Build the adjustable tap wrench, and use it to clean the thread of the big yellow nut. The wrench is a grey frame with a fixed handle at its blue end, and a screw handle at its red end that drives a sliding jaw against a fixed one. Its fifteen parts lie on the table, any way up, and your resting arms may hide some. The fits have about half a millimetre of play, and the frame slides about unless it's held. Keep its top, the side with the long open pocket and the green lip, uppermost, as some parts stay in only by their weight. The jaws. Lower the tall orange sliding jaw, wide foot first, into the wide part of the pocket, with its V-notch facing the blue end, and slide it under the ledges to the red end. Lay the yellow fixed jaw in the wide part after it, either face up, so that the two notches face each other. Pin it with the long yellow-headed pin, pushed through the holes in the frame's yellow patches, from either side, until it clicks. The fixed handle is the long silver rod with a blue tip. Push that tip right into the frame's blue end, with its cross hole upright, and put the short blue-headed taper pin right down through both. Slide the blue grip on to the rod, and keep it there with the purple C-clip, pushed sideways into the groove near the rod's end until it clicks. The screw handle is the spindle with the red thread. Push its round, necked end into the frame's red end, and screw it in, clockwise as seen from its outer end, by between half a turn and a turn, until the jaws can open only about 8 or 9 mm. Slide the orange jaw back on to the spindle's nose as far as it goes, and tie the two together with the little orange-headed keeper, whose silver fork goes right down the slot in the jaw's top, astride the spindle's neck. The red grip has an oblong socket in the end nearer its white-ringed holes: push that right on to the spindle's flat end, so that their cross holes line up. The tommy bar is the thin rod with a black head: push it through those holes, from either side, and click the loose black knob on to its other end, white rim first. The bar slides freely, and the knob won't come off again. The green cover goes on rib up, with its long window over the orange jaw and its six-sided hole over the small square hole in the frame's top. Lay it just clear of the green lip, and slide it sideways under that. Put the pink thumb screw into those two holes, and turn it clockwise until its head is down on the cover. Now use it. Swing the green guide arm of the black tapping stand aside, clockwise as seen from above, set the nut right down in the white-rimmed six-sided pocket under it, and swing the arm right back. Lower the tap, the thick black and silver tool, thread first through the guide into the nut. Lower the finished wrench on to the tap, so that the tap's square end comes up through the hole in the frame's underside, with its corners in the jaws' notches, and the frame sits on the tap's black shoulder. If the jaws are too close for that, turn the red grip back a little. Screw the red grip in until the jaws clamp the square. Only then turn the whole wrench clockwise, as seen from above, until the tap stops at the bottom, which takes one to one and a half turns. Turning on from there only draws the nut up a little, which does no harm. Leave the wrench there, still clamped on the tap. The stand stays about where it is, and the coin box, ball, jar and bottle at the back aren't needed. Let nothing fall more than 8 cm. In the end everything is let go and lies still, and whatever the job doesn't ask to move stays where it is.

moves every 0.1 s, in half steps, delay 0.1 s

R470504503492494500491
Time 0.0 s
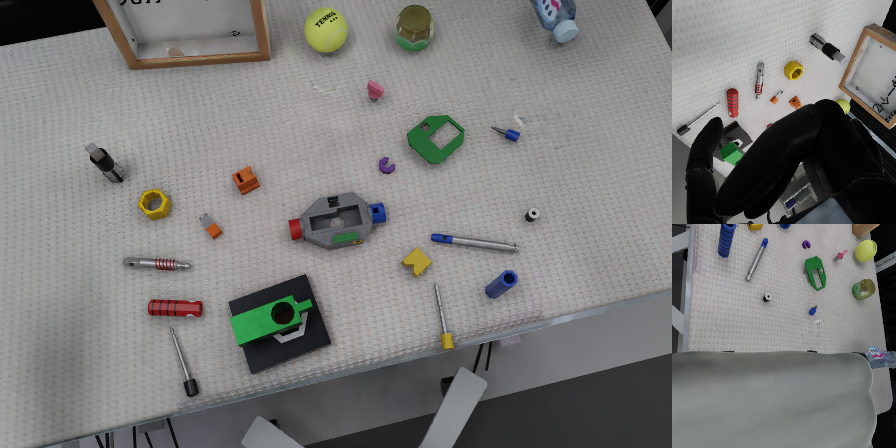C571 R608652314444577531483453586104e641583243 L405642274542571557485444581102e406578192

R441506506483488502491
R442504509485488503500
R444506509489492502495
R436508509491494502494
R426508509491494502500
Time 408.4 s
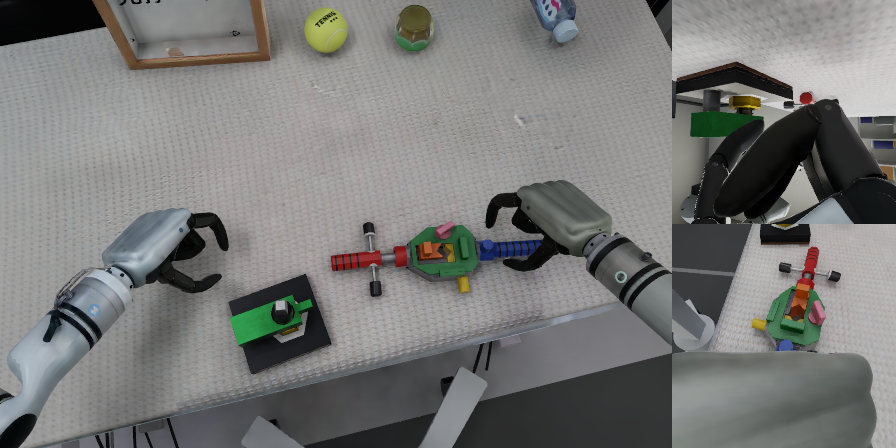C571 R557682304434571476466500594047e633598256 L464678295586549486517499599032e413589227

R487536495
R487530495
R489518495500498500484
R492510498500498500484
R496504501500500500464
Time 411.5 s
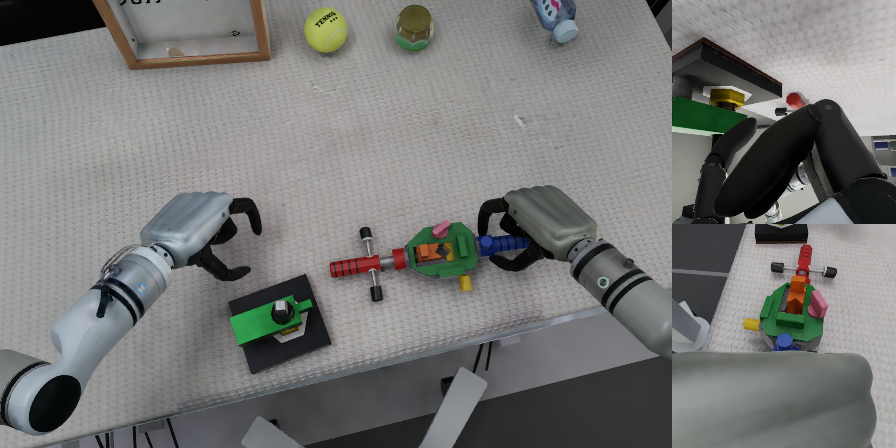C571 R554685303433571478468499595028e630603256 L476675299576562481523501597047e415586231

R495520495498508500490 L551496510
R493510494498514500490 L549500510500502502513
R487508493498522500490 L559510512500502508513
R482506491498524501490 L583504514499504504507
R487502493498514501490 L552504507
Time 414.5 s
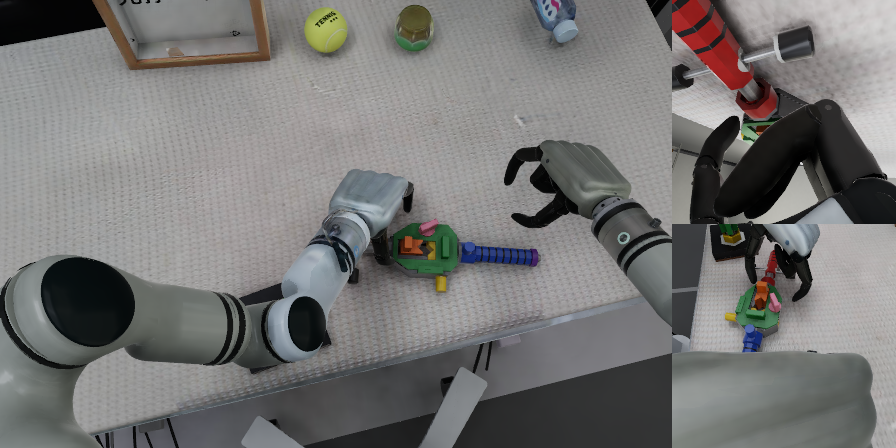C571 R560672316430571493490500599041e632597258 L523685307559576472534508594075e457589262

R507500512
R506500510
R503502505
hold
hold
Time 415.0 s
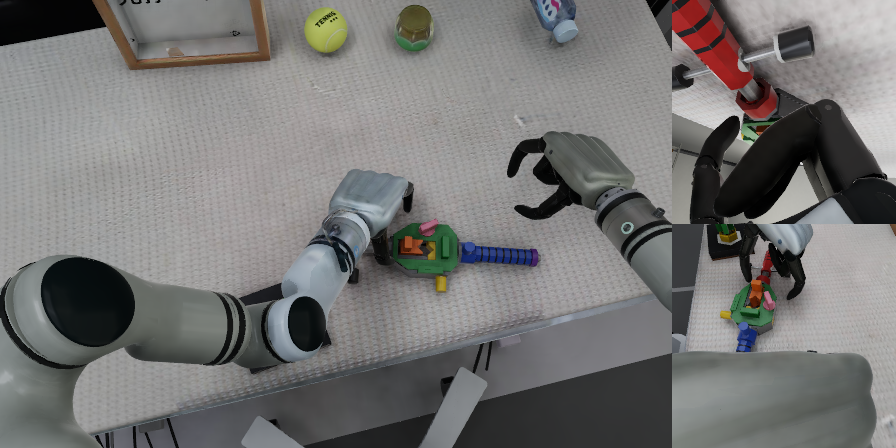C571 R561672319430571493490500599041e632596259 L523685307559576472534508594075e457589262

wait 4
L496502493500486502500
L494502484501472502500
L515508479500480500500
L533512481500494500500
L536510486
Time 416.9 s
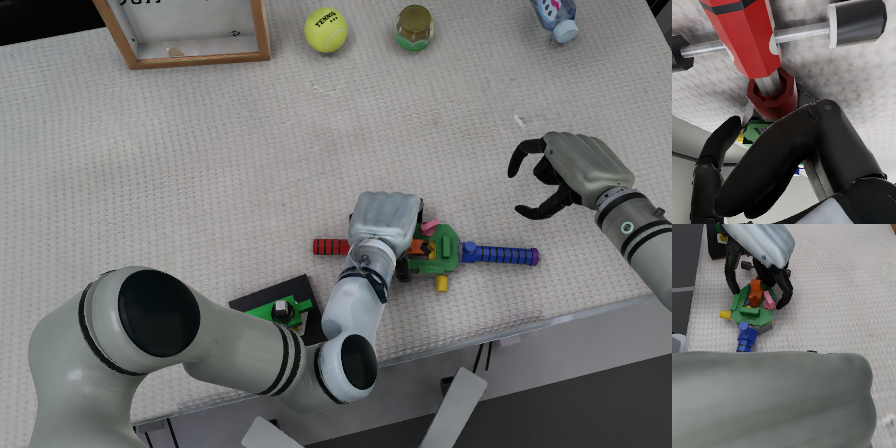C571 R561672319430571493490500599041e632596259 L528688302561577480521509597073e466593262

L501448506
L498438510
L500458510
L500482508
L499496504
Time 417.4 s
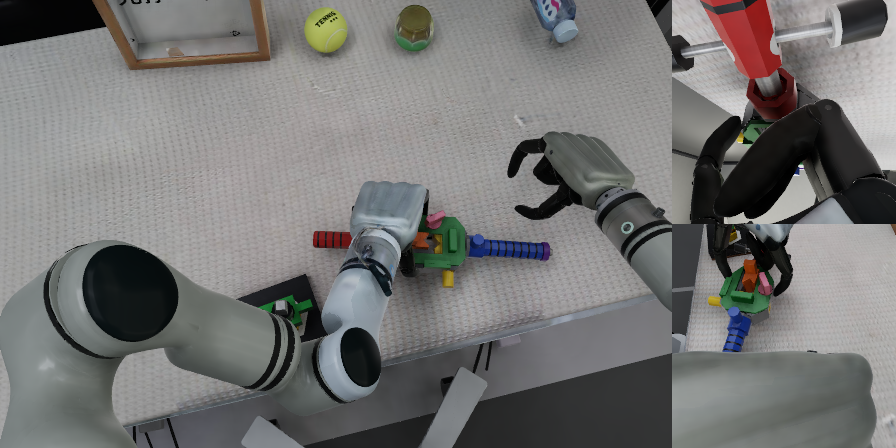C571 R561672319430571493490500599041e632596259 L528678302561577479522509597073e465586263

L501496504
L499496504
L501496504
L501496504
L501498504
hold
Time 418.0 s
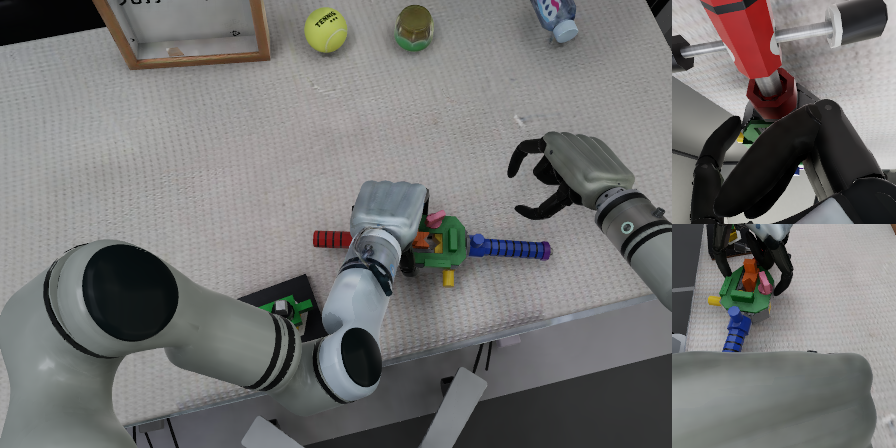C571 R561672319430571493490500599041e632596259 L528678302561577480521509597073e464585263

hold
hold
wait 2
L485470492502512490490
L471442485507524481490
L440438483508524485490
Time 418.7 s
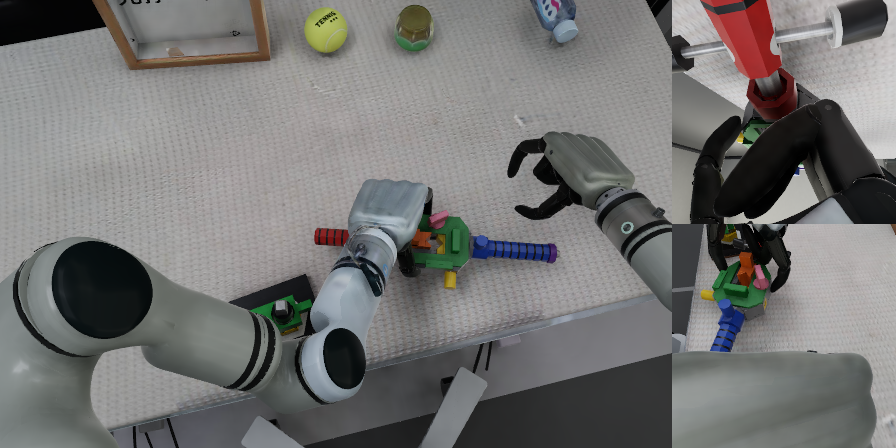C571 R561672319430571493490500599041e632596259 L528674301564573477528506596073e459583262

L428444474507522489490
L429454472504518493490
L432464473503516497490
L448474479502512499490
L448478479502512500490
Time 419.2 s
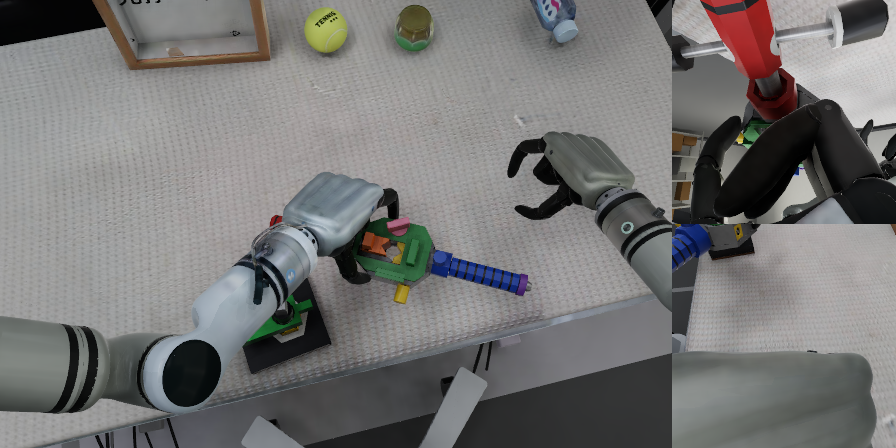C571 R561672319430571493490500599041e632596259 L512661295565569468545498589073e433574253

L443474474502514500490
L446476478504510501490
L446480478503512503490
L443478474501516504490
L443484480502512507490
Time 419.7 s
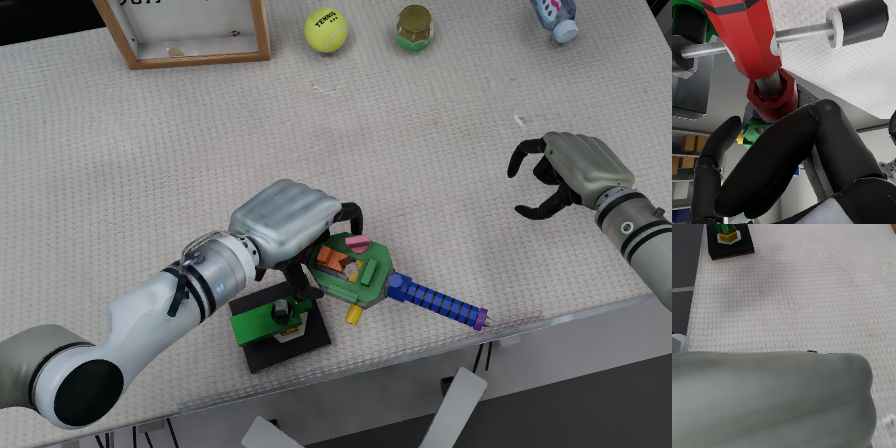C571 R561672319430571493490500599041e632596259 L500655288562569462555497583073e419568240

L445492482504512509490
L452494478502514509490e483478467
L455500483503514511490
L464498487504512509490
L479498493503508505490
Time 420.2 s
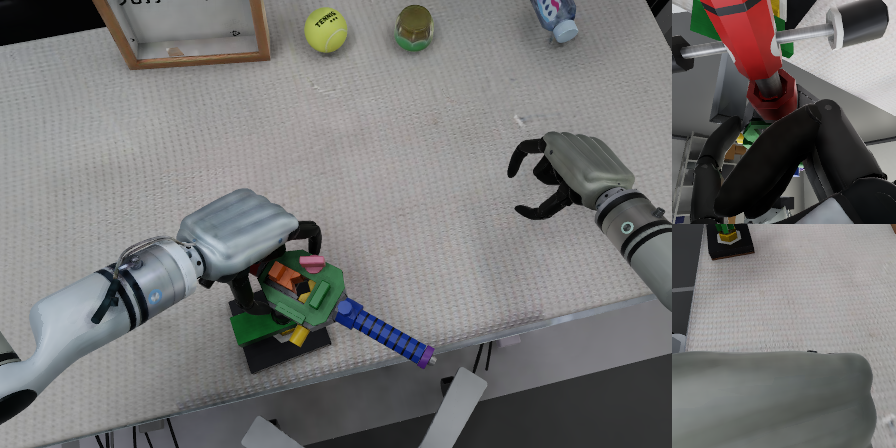C571 R561672319430571493490500599041e632596259 L487653283552573456564501577073e414562231

L487504495501508506490
L489510493499510506490
L491510496499510506490
L491508496499508506490
L493506496499508504490
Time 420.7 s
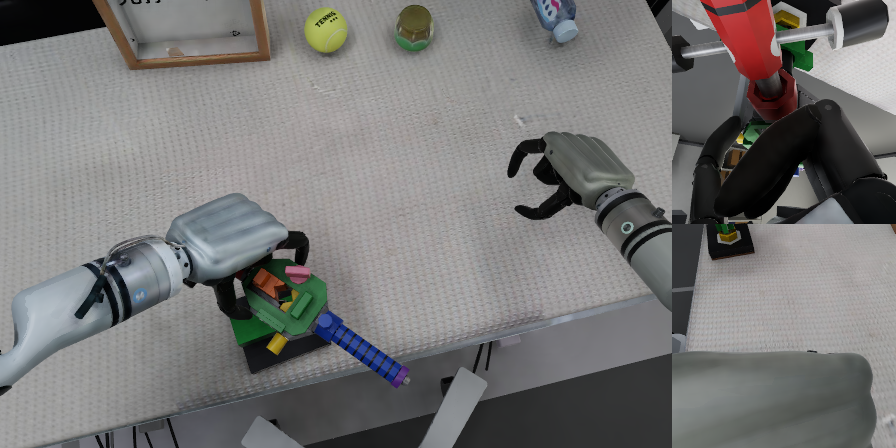C571 R561672319430571493490500599041e632596259 L483655281544576452570505572073e417557234

L491508496501508504490
L493508494501508506490
L497504495
hold
hold
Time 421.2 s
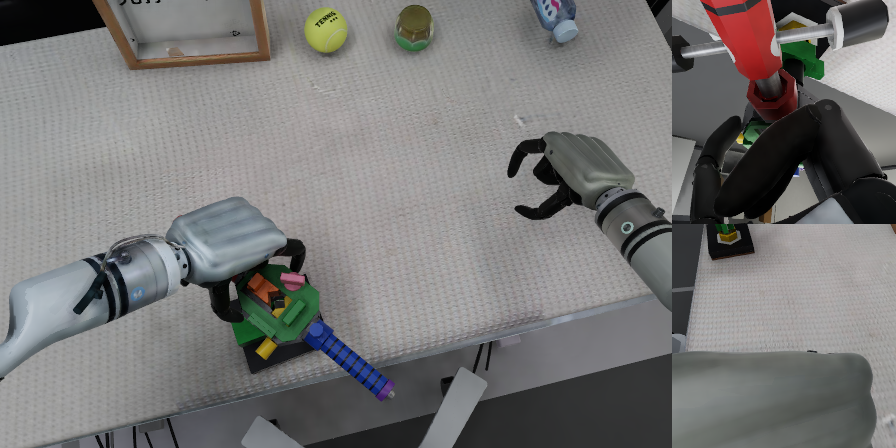C571 R561672319430571493490500599041e632596259 L481656280538577449574508567073e419556236

hold
hold
L502506500
L504510501499498498490
L502514499
L502512499
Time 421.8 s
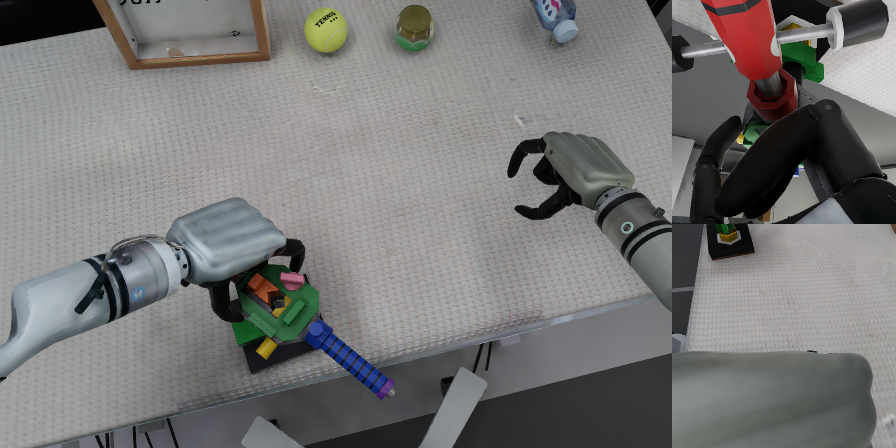C571 R561672319430571493490500599041e632596259 L481657281539577449573508568073e419557236

L502512500
L502512500
L502512500
L502512499
L502508500
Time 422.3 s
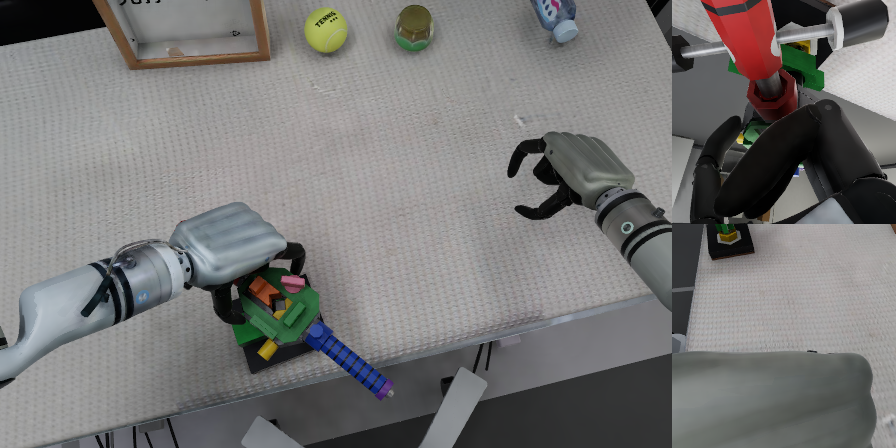C571 R561672319430571493490500599041e632596259 L482660281539577449573508568073e418560237

hold
hold
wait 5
L500506500
L500512500
L499514498
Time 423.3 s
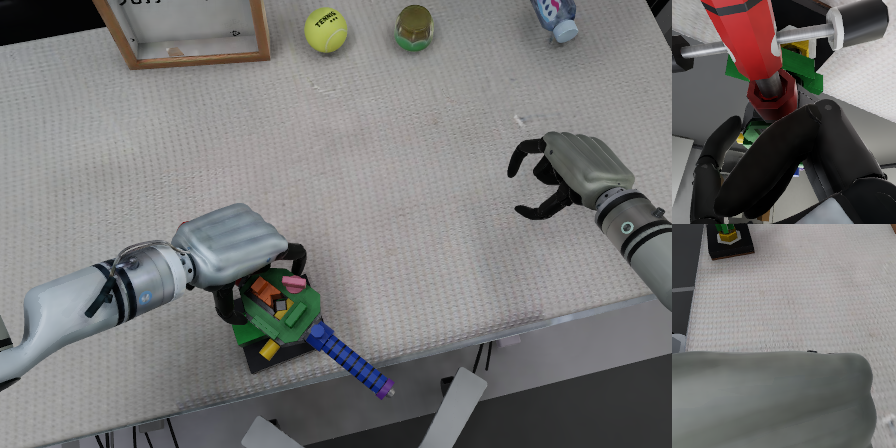C571 R561672319430571493490500599041e632596259 L482662281539577449573508568073e418561237

L499514498
L500514500
L500514500
L500508498
L500504498
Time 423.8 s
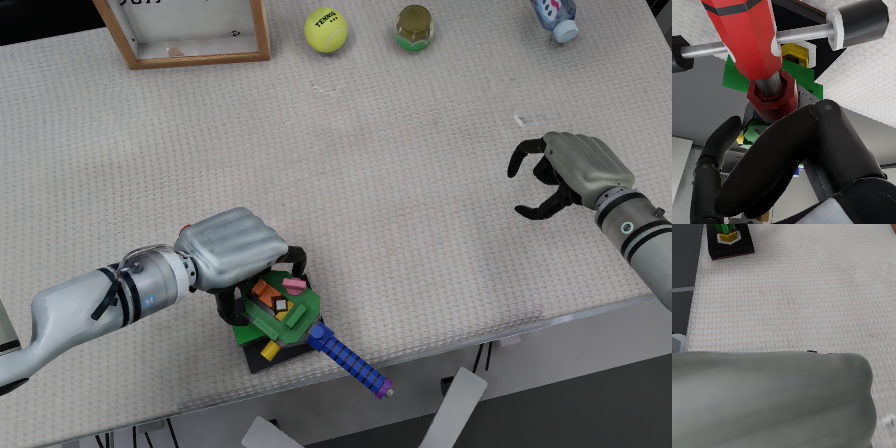C571 R561672319430571493490500599041e632596259 L482665281539577449573508568073e418564238

L499504498
L499504496
L499504496
L499504496
L499504498
L499504498
L499504496
L499504496
L499504498
L499504498
L499504496
L500502498500500500514
L500500500500500500507
L500502498500500500513
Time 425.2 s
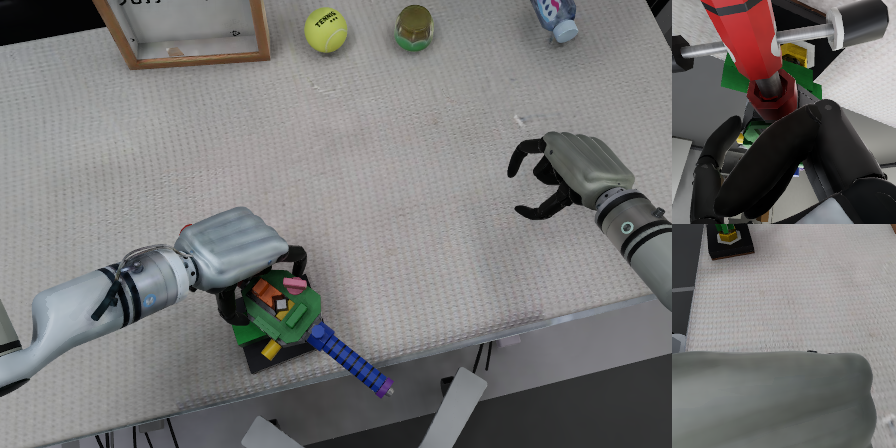C571 R561672319430571493490500599042e632596259 L482665281540577450573507568073e418564238

L500502498500500500510
L483492519498500500506
L464482539
L459480539504490509500
L471480526505480514500
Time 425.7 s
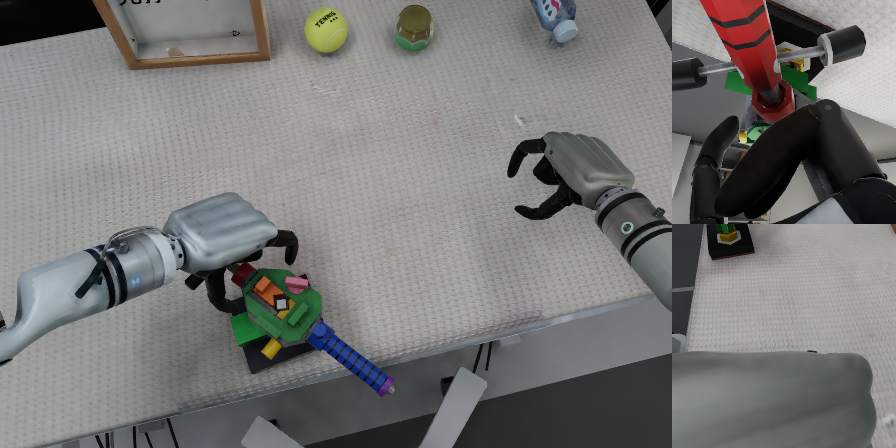C571 R561672319430571493490500599042e632596259 L478663286541576450571508570076e419563239

L479478518501470515493
L478482521501468513493
L491488504497476505500
L499488494493474502493e542438539
L498490500497478505494e556422559
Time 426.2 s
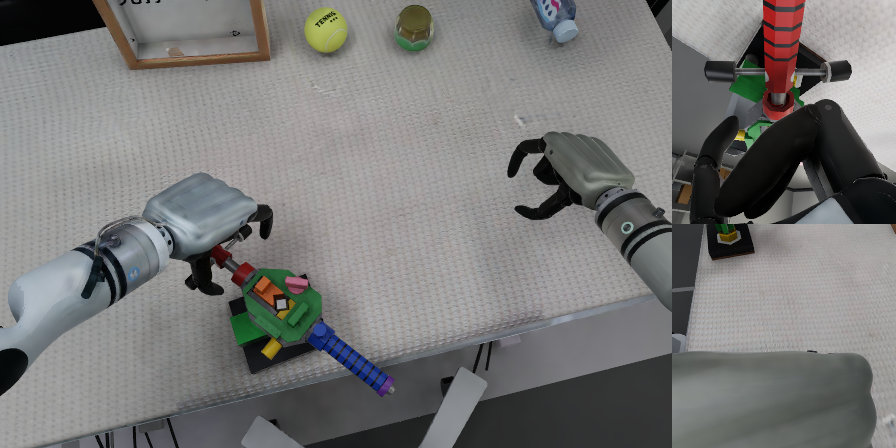C571 R561672319430571493490500599042e632596259 L475659289541582459556513582075e414562230

L474486521498468516500e574418561
L470484521497464520494
L478480521497466520493
L469482525496472526491
L469484527494478532494
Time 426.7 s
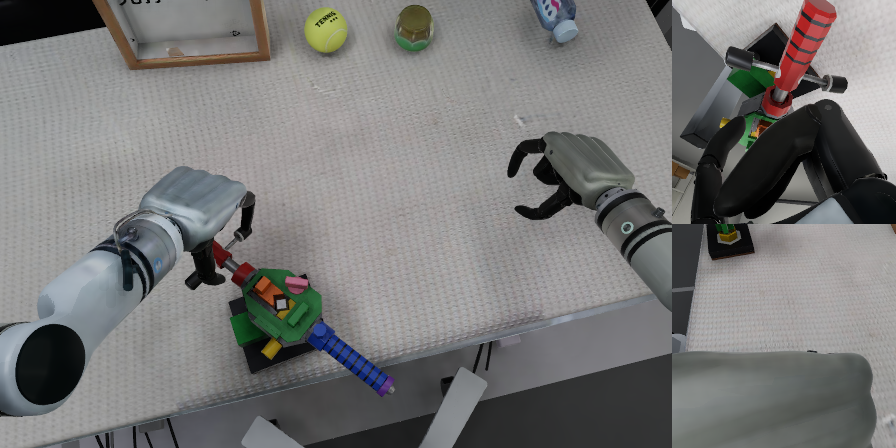C571 R561672319430571493490500599042e632596259 L470656293538587467531522593062e434544244

L471490528494494534492
L471498526494508534494
L473508518495518530492
L481514510498526526494
L484520504499528522500
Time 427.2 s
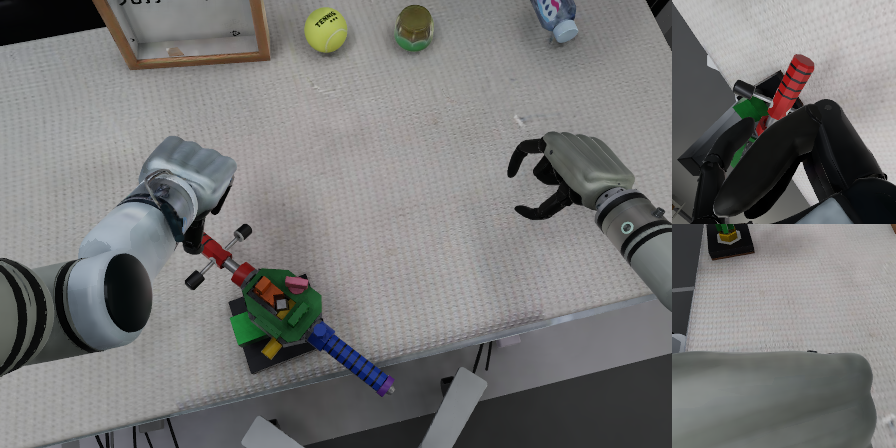C571 R561672319430571493490500599042e632596259 L463655299511592463526533591047e454537251

L491518504500526516500
L493514502499520512500
L492512500500516510500
L492514498502516509500
L494514499502516509500
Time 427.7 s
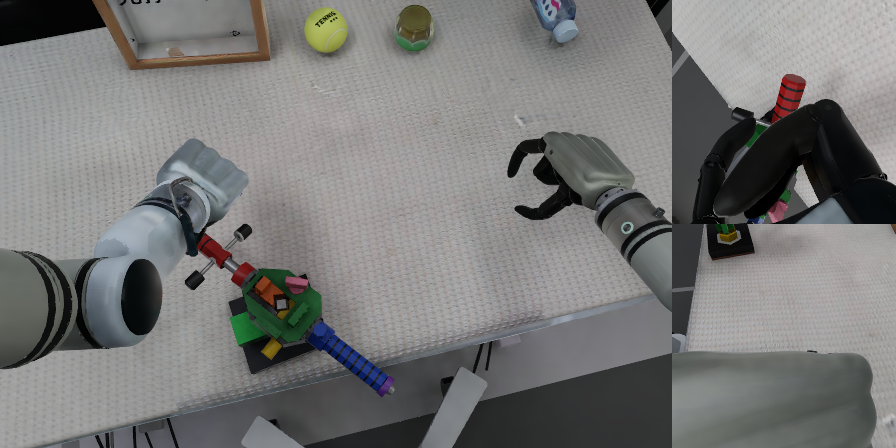C571 R561672319430571493490500599042e632596259 L462659300492593463539537584046e456540253

L495514497502516511500
L496508499501510506500
L496504499
hold
hold
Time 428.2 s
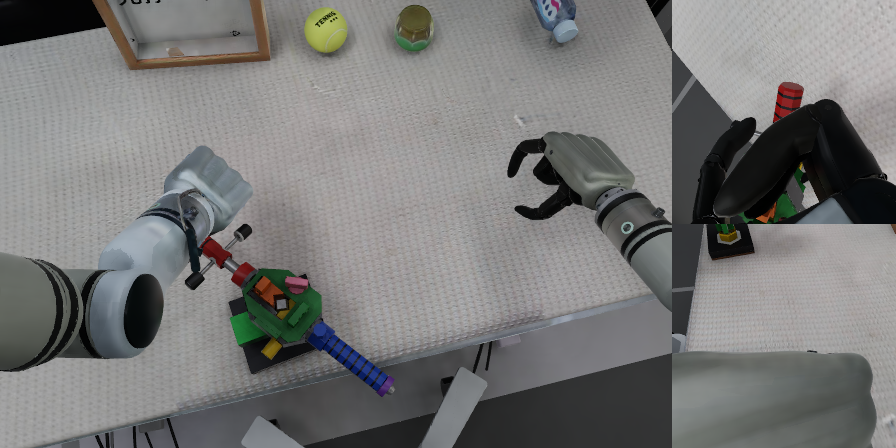C571 R561672319430571493490500599042e632596259 L461661299484592465545539581046e456542255

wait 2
L498508500499500506500
L498516500496502509500
L499516498494502507500
L497514495
L495514495
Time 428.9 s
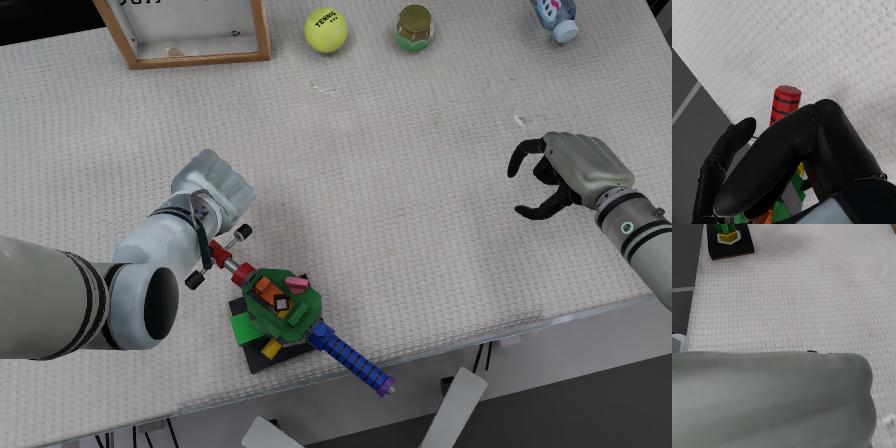C571 R561672319430571493490500599042e632596259 L461664299480591463544542579046e460543257

L495514495
L495510497501500502480
L494508499501500502480
L496504499500500500471
L496502499500500500478
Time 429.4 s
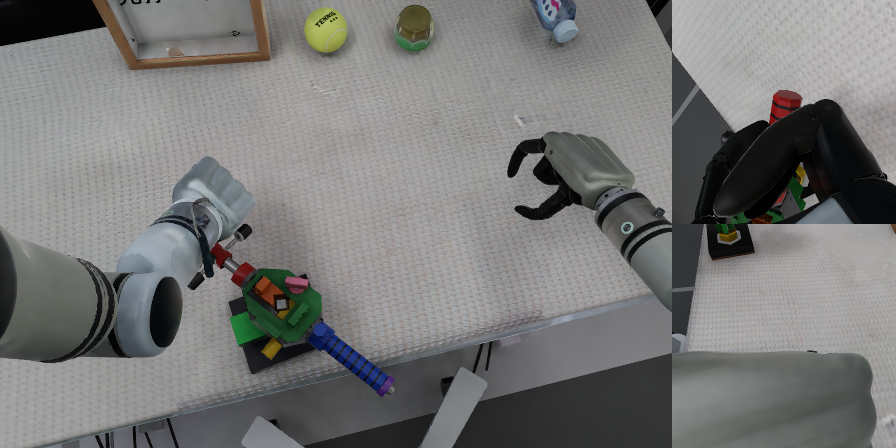C571 R561672319430571493490500599042e632596259 L460666298479590463543543579023e460546258

L498500500500500500482
L500498500500500500483
L500498500500500500483
L500498502513500491490
L500500502525500481490
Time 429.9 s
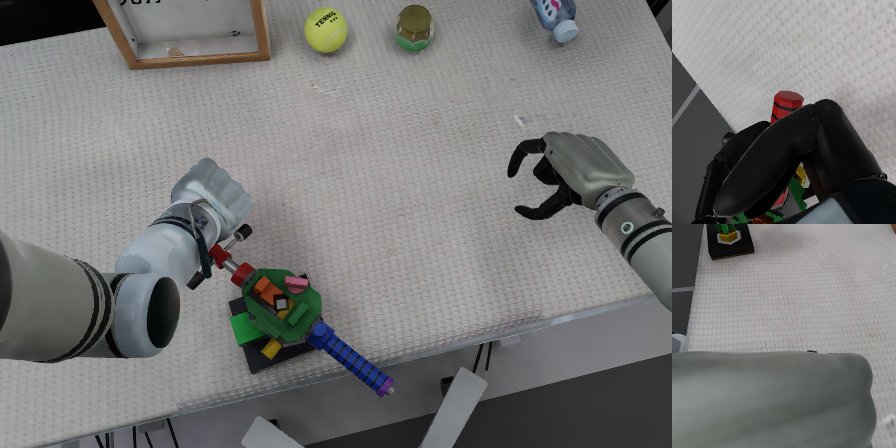C571 R561672319430571493490500599042e632596259 L460666298480591464544541580022e458547258

L497500497528498478490
L499498498528498478490
L500500500528498478490
L500502500528498478490
L500500498528498476490
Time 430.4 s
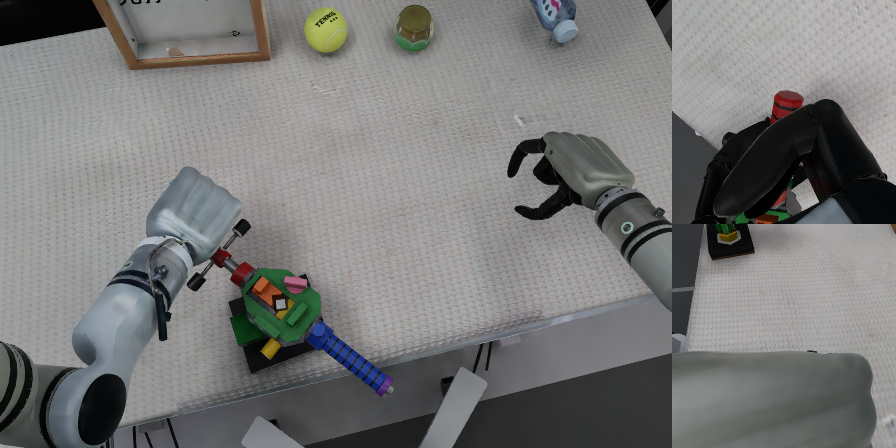C571 R561672319430571493490500599042e632596259 L460666298499599488549511587022e439560255

L500500498528498476490
L499502498528498478490
L499502498528498478490
L499502496528498478490
L501502496528500478490
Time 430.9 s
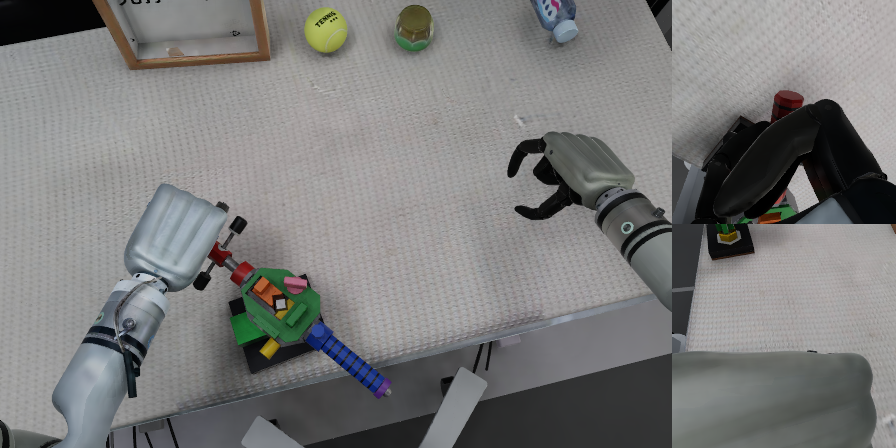C571 R561672319430571493490500599042e632596259 L460666298520597514546478586022e426579247

L501504496528500478490
L500504498528498480490
L501502496528498480490
L500500498528500478490
L500500498528500478490
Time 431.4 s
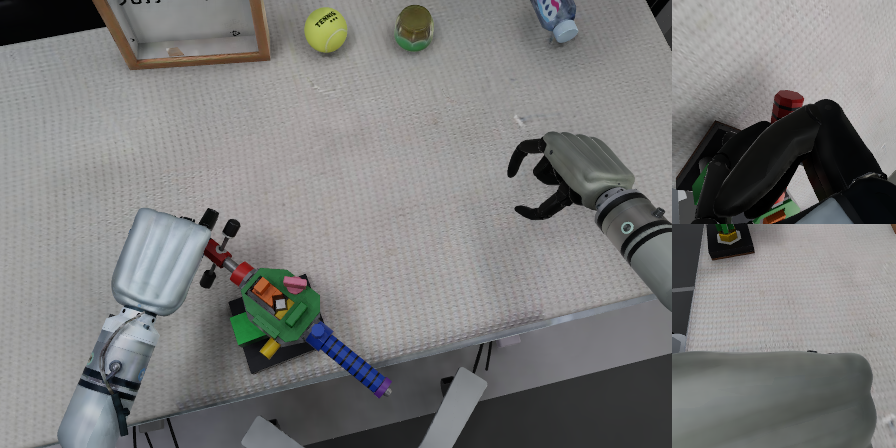C571 R561672319430571493490500599042e632596259 L460666298538585538539449577022e424599237

L502500499528498478490
L502500499517498488490
L502502499505498497490
hold
hold
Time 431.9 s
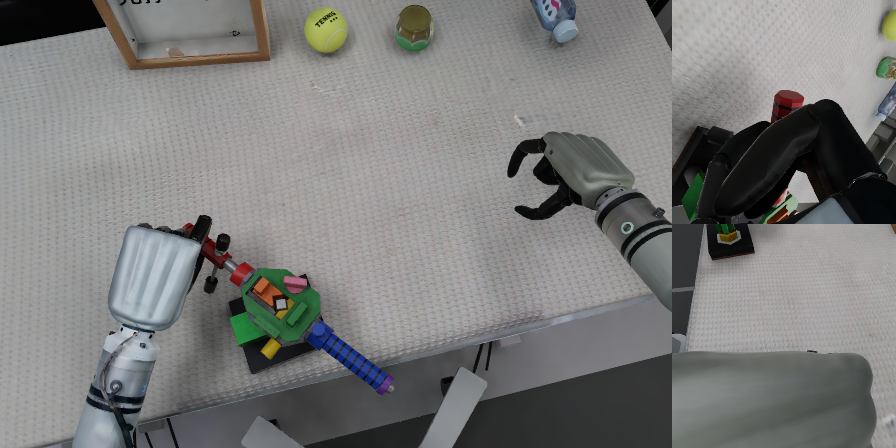C571 R561672319430571493490500599042e632596259 L460666298546573550531434568022e427612230

hold
hold
L500500500500500500514
L500500500500500500509
hold
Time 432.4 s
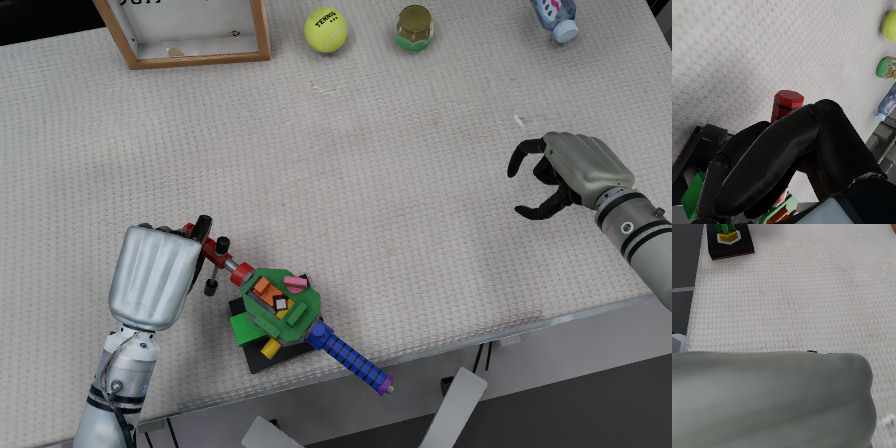C571 R561672319430571493490500599042e632596259 L460666298547573550531434568022e427612230

hold
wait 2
L500498500500500500511
L499496498500500500511
L498498500488508507507
L498498500476516515500
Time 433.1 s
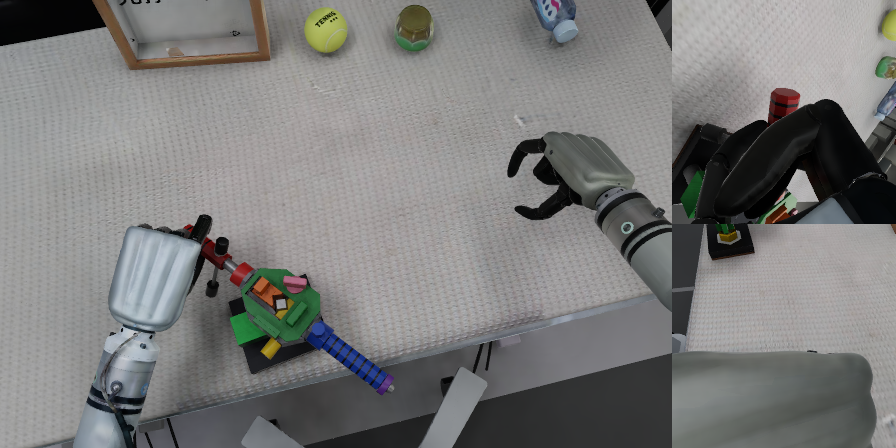C571 R561672319430571493490500599042e632596259 L461666297547574548532435569028e427609231

L496496501471518518500
L495498503469518517500
L495500503467516517500
L493498502467516517500
L494498501467516517500
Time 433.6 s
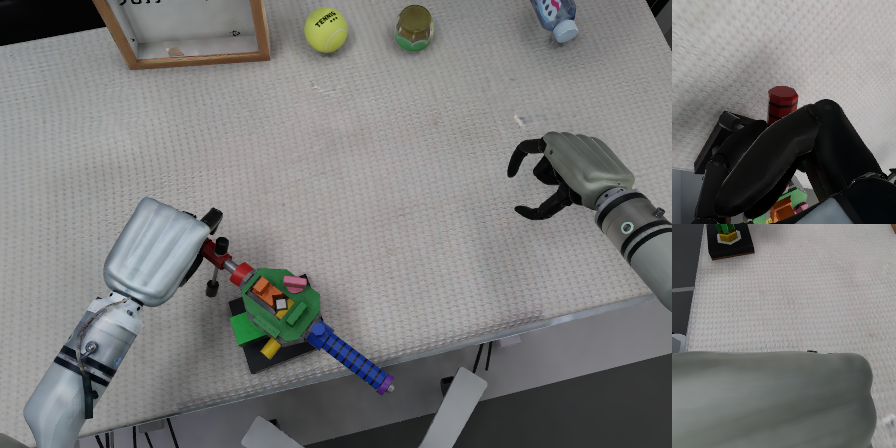C571 R561672319430571493490500599042e632596259 L461666297542589518550461578028e423588242

L493498502467516517500
L495498503468514515500
L495496503468514515500
L496498501466514514500
L493498502466514514500
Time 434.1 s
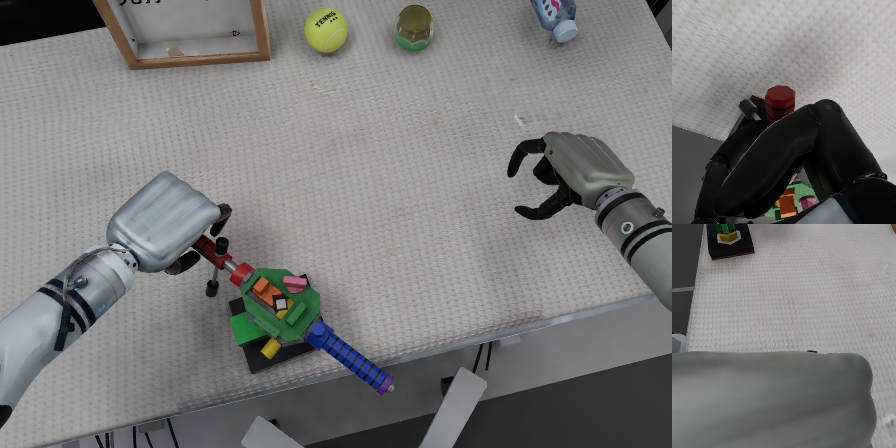C571 R561672319430571493490500599042e632596259 L461666297533593484562491578028e430566251

L493498504466512514500
L493498504468512515500
L493500504466512512500
L491502502466512512500
L494504501466514514500
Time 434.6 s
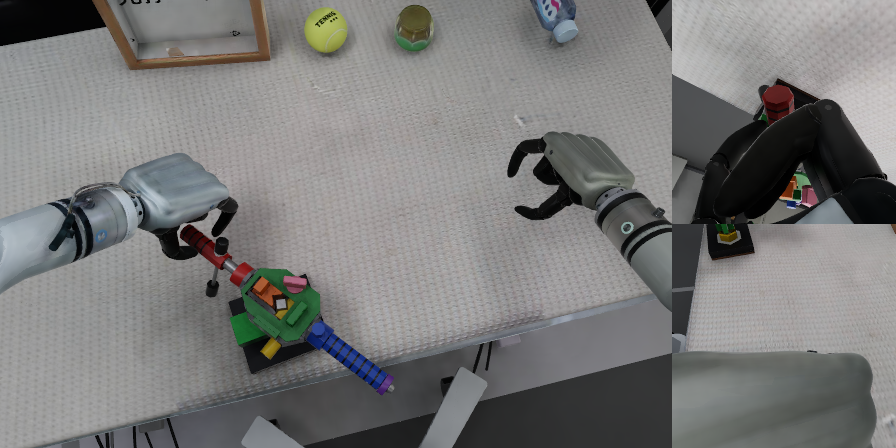C571 R561672319430571493490500599042e632596259 L461665298524584451567521571028e443556256

L494504501464512512500
L496504499482510508491
L495508495497508505491
L497504495500502502474
L496502499500500502476
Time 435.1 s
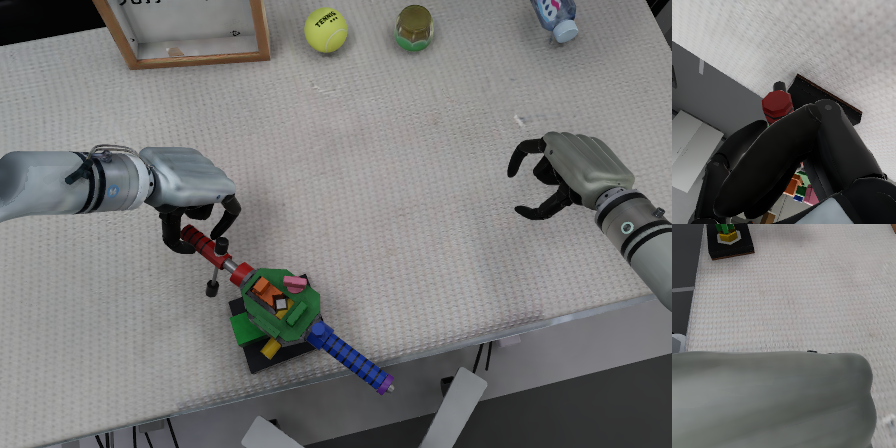C571 R561672319430571493490500599042e632596259 L461666298516575435570538561024e451559260

L496502499500500502483
L496502499500500502483
L498500500500500500483
L498500500513500491490
L498500500525500481490
L499498498527494474490
